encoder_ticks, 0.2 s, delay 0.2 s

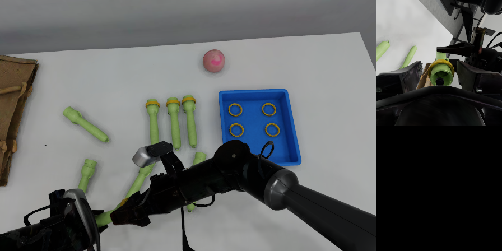R joints 34 116 -69 85 53 -50, 234 120 204, -18 86 -47, -40 37 84, 59. L joints -8 73 -31 -40 40 97, 220 183 176, 27 -47 -84, 95 29 15, 22. Camera 166 18 747, 38 -4 -92, -8 -100 0
2435,3373,1261,3014,2647,1476,59,1962,2879,1698,1594,2504,3157,22

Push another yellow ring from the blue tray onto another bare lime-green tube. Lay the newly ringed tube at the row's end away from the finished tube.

2355,3324,1280,2929,2698,1491,52,1940,2994,1565,1678,2524,2936,0
